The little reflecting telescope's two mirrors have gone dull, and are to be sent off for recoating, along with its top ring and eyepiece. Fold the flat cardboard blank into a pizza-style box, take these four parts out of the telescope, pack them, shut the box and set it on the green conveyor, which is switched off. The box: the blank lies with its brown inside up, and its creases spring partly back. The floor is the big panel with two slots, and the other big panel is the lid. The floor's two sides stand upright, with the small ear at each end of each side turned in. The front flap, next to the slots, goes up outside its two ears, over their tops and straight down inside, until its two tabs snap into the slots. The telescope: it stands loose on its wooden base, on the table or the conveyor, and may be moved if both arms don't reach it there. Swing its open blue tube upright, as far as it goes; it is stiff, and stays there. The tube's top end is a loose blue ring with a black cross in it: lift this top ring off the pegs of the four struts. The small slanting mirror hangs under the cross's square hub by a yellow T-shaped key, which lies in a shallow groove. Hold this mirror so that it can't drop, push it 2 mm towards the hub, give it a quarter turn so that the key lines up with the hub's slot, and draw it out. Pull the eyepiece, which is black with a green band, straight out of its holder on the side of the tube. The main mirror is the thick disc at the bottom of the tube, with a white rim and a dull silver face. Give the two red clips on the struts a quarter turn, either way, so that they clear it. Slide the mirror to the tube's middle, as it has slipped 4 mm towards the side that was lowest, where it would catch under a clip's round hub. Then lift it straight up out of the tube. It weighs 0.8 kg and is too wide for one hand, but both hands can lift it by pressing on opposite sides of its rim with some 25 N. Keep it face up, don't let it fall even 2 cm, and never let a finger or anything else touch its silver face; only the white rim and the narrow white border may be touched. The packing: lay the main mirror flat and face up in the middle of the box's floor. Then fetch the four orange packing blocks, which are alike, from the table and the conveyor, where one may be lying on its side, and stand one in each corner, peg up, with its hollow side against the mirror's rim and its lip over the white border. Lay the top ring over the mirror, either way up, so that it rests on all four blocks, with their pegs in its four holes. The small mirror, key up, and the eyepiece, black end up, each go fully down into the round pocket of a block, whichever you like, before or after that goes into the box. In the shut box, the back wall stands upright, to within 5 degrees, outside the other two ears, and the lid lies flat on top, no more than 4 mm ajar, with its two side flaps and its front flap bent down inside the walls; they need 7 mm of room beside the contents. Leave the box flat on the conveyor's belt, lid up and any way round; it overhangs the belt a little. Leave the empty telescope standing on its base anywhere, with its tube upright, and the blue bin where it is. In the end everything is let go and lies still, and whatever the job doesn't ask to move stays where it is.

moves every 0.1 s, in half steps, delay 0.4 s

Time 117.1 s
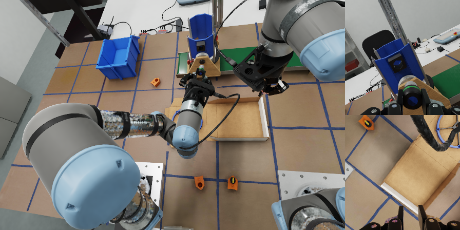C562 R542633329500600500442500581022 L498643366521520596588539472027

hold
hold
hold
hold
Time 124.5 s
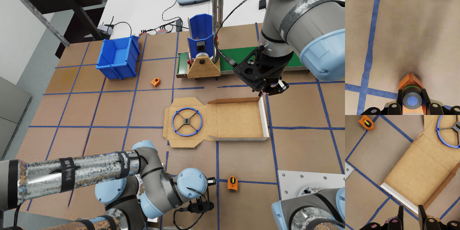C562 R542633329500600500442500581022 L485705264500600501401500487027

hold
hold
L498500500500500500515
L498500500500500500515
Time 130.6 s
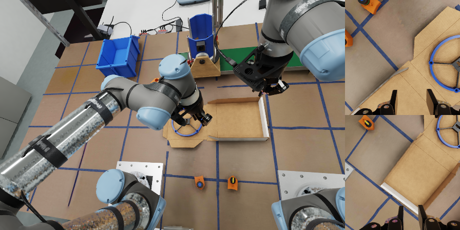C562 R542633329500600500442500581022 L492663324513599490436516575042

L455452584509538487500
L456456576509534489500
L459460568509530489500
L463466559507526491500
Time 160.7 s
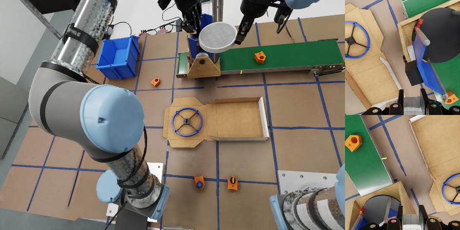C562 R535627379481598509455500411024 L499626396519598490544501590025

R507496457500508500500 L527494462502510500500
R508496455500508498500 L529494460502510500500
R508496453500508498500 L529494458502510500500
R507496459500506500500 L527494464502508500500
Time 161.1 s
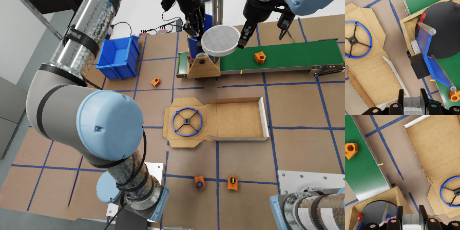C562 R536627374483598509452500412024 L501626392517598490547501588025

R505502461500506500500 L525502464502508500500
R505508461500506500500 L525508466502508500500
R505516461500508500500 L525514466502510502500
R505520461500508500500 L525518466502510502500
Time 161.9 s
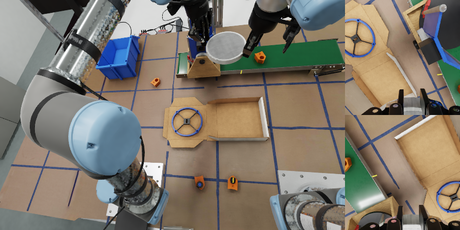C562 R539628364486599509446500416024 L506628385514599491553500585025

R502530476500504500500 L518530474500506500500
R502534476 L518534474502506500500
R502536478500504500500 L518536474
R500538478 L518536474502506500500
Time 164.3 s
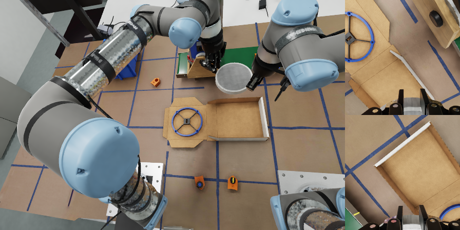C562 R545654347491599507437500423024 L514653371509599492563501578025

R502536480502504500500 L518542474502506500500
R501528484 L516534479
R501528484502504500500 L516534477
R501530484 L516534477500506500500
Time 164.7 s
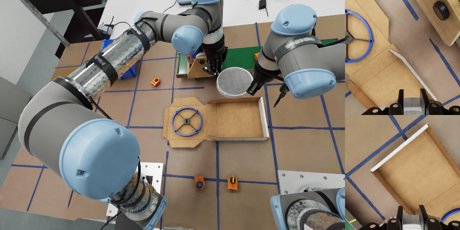C562 R545659344491599507435500424024 L515658369509599492564501577025

R501532482500504500500 L516536477
R501536482 L518540474500506500500
R500536480500504500500 L518542474500506500500
R502536480502504502500 L518542474500506500500
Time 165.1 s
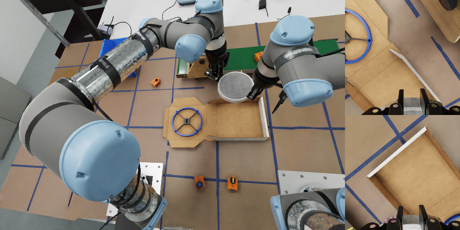C562 R546664341492599507434500425024 L516663367508599493566500575025

R501528484 L516534479
R501528484502504502500 L516534479
R501530486 L516534479500506500500
R501532484500504500500 L516538477
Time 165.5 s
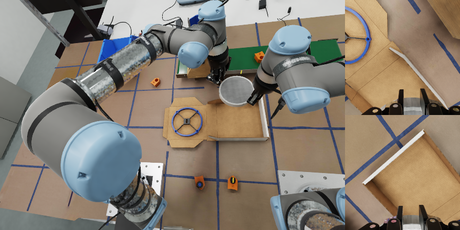C562 R547668339493600506433500426024 L517667365507599493567500574025

R503536482500506500500 L518540474500506500500
R503536482 L518542474500506500500
R502538480 L518542474500506500500
R501530486 L516534477
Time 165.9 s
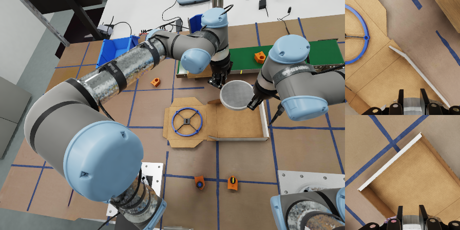C562 R547672336493600506431500427024 L519671363507600493568500573025

R501528486502504502500 L516534477
R501530486 L516534477500506498500
R503532484502504500500 L516538477
R503534484502504500500 L518540476500506500500
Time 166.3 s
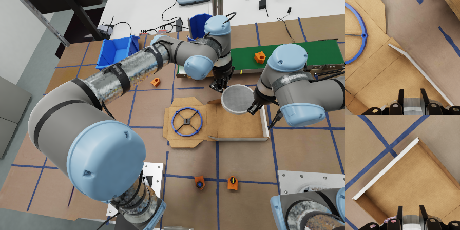C562 R548678333494600505430500429024 L520677361506600494570501571025

R503534484 L518540476
R501532484502504500500 L516538477500506500500
R501530486 L516534477
R499526488502504502500 L514532479
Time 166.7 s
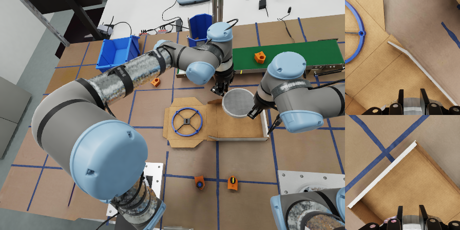C562 R549682331494600505429500430024 L521680359506600494571500570025

R499524490 L514528479500504500500
R499522490502504502500 L512526481
R499518492 L513522483
R500516494 L513520483500504498500
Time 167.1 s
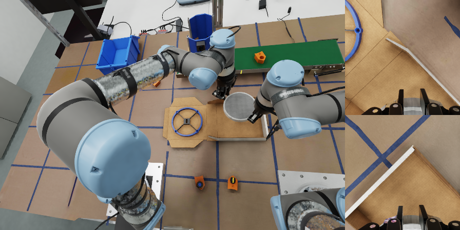C562 R550687328495600505427500431024 L523685357505600494573500569025

R500514496 L511518485
R500512496500502500500 L511518485
R498512498 L511516487
R498510498 L511514487
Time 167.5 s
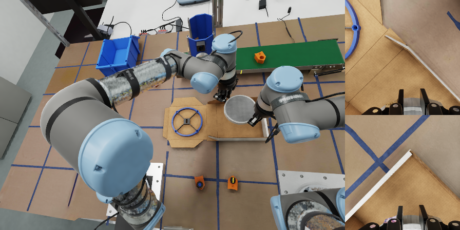C562 R550689326495600505426500433024 L523688355504600494573501568025

R498510498 L509512487500502500500
R498508498 L509510487
R498506500 L509510487
R496504500 L509510489
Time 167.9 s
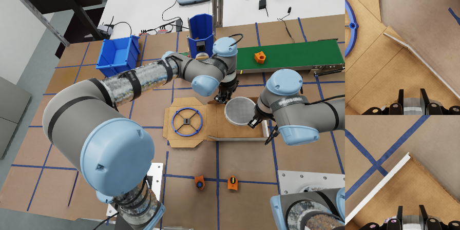C562 R551691325496600505426500433024 L524690354505600495574500567025

R496504502 L509508489498502498500
R496504502 L507508489
R496502502502502502500 L507506489
R496502502 L509506489
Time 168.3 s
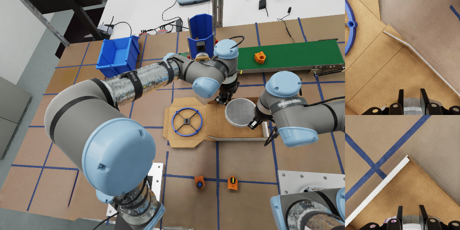C562 R551693324496600504425500433024 L524692354504600495574500567025

R496502502 L509506489500502498500
R496502502 L509508489
R496504502 L509508489
R496502502 L507508491
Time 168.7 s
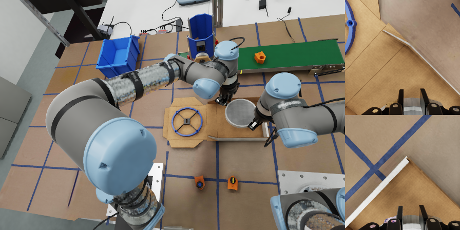C562 R551694324496600504425500434024 L525693353504600495574500567025

R496502502 L507506491
R496502504 L507506491498502500500
R496500504 L507504491
R496498504 L507502491
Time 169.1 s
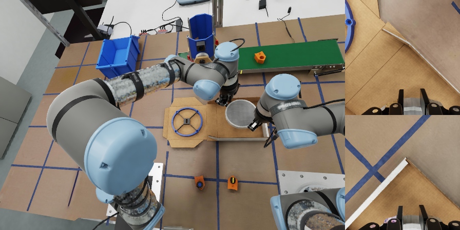C562 R551695323496600504425500434024 L525694353504600495575500566025

R497498506 L507500493
R497496506 L507498493
R497496506 L507498493
R497496506 L505498494
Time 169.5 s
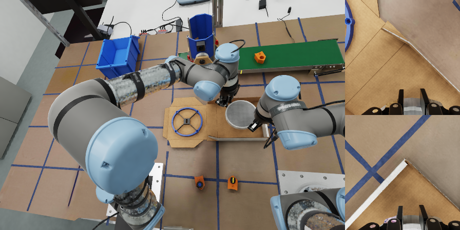C562 R551696323496600504425500434024 L525695352504600495575500566025

R495496506 L505498494
R495494508 L505498494
R495494508 L505498494
R495494508 L505498494
R495494508 L505498494
R495494508 L505498494
R495494508 L505498494
R495506508 L506510496
R495518508 L506522496
R495530508 L506534496
R495536506 L505542494
R495538506 L505544494
R495530508 L505536494
R495528508 L503534494
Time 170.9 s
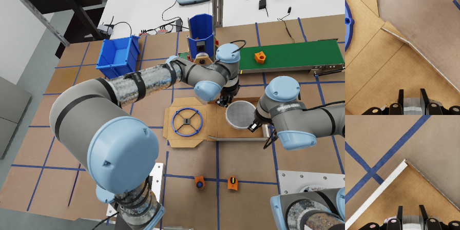C562 R551698323496600504425500434024 L525696352503600495575501566025

R495524508 L503532494
R495524508 L503530494
R495522508 L504530496
R495522508 L504528496
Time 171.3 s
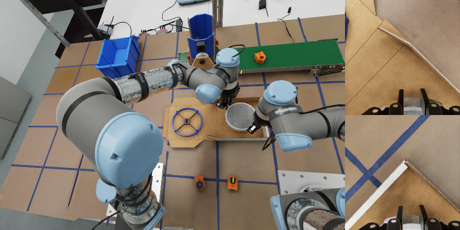C562 R551702322497600504425500434024 L525701352503600495575501566025

R495520508 L504526496
R495518508 L503524494
R495516508 L503520494
R495514506 L503518494
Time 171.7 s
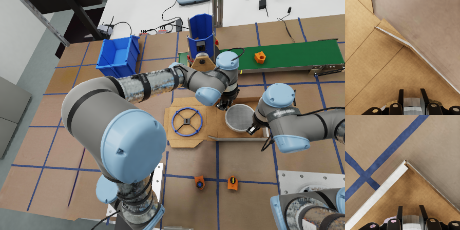C562 R551705323497600504425500434024 L525704352503600495575501566025

R495512508 L503516494
R495510508 L503516494
R495508508 L503514494
R495506508 L503512494
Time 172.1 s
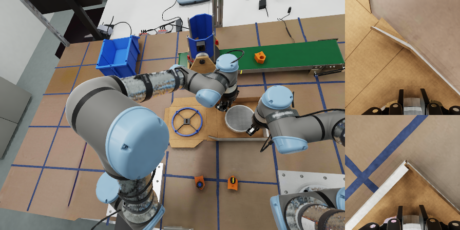C562 R551708323496600504425500434024 L525707352503600495575501566025

R495506508 L503512494
R495504508 L503510494
R495502508 L505508494
R495500506 L504506496
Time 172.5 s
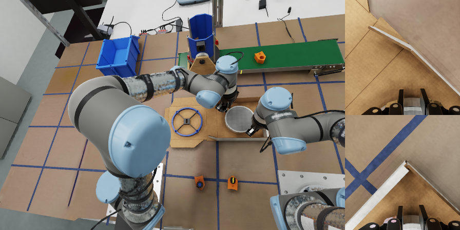C562 R551710323496600504425500434024 L525709352503600495575501566025

R495500506 L504506496
R497500506 L504506496
R496500504 L502504498
R496500504 L502504498
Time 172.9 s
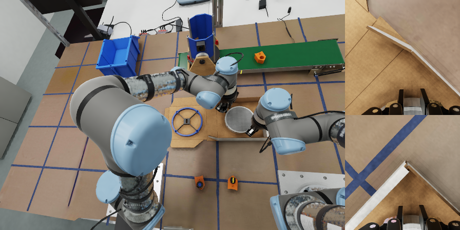C562 R551711323496600504425500434024 L525710352503600495575501566025

R498500504 L502504498
R498500502 L500504498
L500506498
R500500500 L498504500
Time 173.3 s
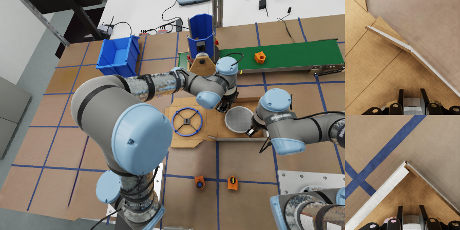C562 R551712323496600504425500434024 L525711353503600495575501566025

R500500498 L498504500
R502500498 L496502502
R504500496 L494502504
R504498496 L494502504
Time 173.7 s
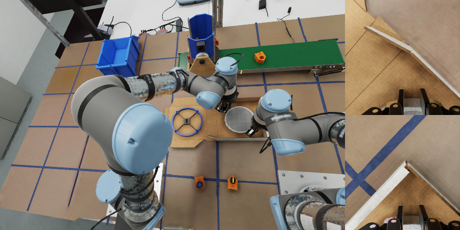C562 R551712323496600505425500434024 L525711353504600495575500566025

R504498498 L494502504
L496502502
hold
hold
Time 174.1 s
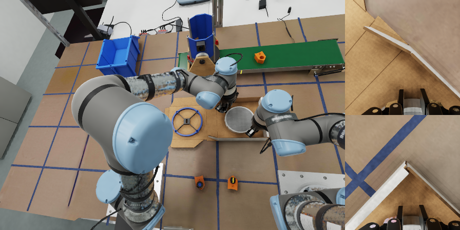C562 R551712322496600505425500434024 L525711353504600495575500566025

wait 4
R500488500 L500486500
R500476500 L500474500
R500466500 L500464500
R498456502 L502452502
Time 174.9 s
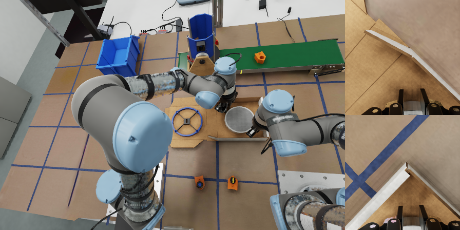C562 R552712322496600505425500434024 L524711353504600494575501566025

R498452502 L502448502
R498450502 L502446502
R498458504 L502454502
R498456504 L502454502
R498456504 L502452500
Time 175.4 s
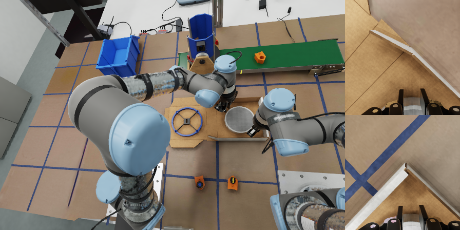C562 R552708322496600505425500434024 L524708353504600494575501566025

R498454502 L502450500
R500450502 L502446500
R500450502 L502446500
R500448502 L502444500
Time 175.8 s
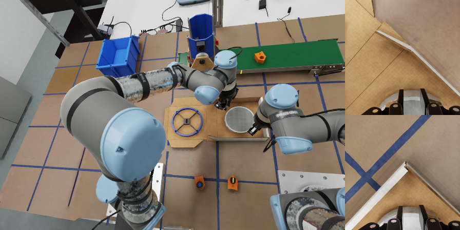C562 R552703322496600505425500434024 L524703353504600494575501566025

R500456502 L504452500
R498468502 L504464500
R498480502 L504476500
R498488504 L502486500
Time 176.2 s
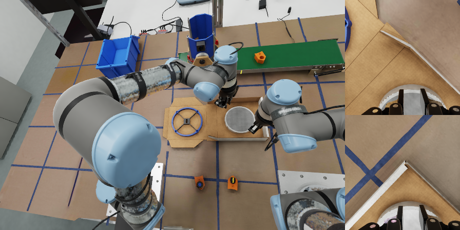C562 R552697322496600505425500434024 L524697353504600494575501566025

R498494504 L502490500
R498496504 L502494500
L502496500
hold
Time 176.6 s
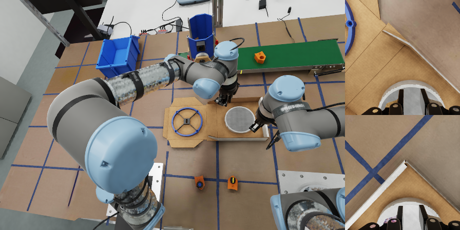C562 R552694322496600505425500434024 L524693353504600494575501566025

hold
hold
hold
hold
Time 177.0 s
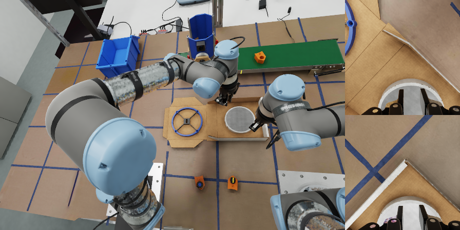C562 R552693322495600505425500434024 L525692353504600494575501566025

L469492511500490500500
L390468531500462502500
L287442546500424504500
L301446542500430504500
L232436530500402506500
L293454515500424504500
L253456494500406506500
L249464472500400506500
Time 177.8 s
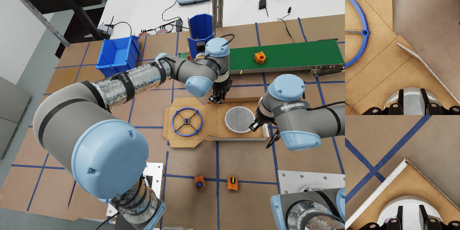C562 R551693322496600505425500434024 L514689356504600495566501575025

L301474472500420504500
L337484467500432504500
L398492474500456502500
L438496483498472502500
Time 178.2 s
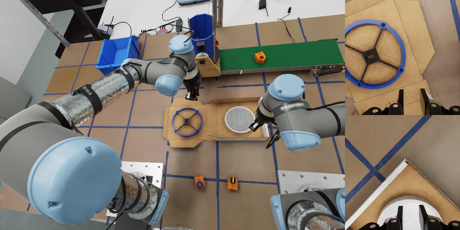C562 R552693322496600505425500434024 L482681359504600497530501595025

L465500489498486500500
L481500493498492500500
L490502497
L496502496
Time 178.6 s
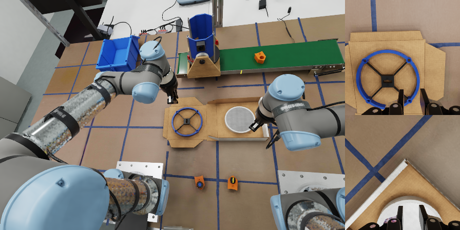C562 R552693322496600505425500434024 L464679356503600499504501600025

L498502498
hold
hold
hold
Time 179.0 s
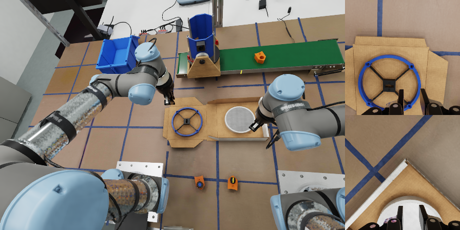C562 R552693322496600505425500434024 L461679355503600498500502600025

hold
L495502516500494500500
L479508560500476502500
L452522622500450502500
L417540689502424504500
L377562739502400506500
L394556697502416504500
L369572707500408504500
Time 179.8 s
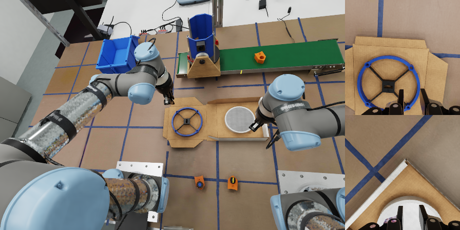C562 R552693322496600505425500434024 L460680358503600498495502600025

L356584700500408504500
L382570656500428504500
L379574644500432504500
L403562610500446502500
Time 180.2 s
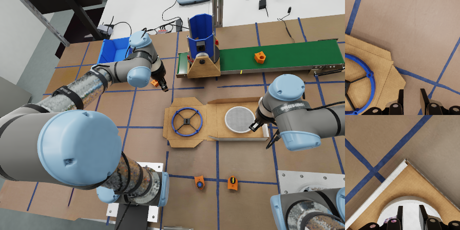C562 R552693322496600505425500434024 L448686384502600499459501591025

L428544576502462502500
L454530548502476502500
L474516526502488500500
L487508513500494500500
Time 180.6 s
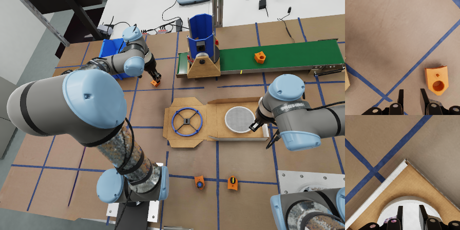C562 R552693322496600505425500434024 L433695403500600499433501574025

L493504507
L496502504
hold
hold
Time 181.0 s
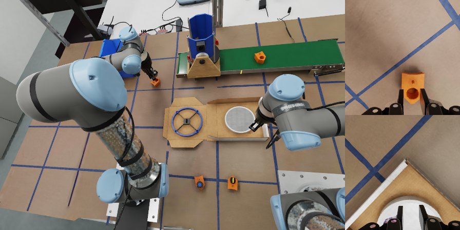C562 R552693322496600505425500434024 L428698408500600500426500567025

hold
hold
hold
R498500498500498500500
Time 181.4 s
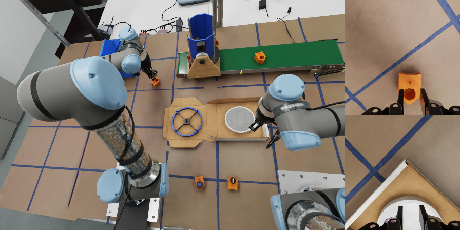C562 R552693322496600505425500434024 L427699409500600500425500566025

R490500497500490500500
R477500494500478498500
R461500489500462498500
R443502485500444498500
R426502478500428498500
R409504471500414496500
R397504462500400496500
R384506453502388496500
